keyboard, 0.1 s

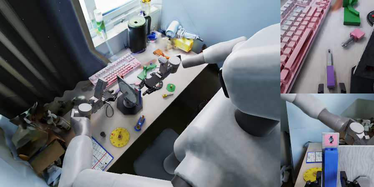R 12 625 394, -70 1 -71, -71 0 70, 31. L -159 764 471, 44 50 75, 86 0 -50, 25. Camera 798, 0 85 52, 100 0 0

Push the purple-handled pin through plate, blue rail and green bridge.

R> x1 L> d1 f1 w2
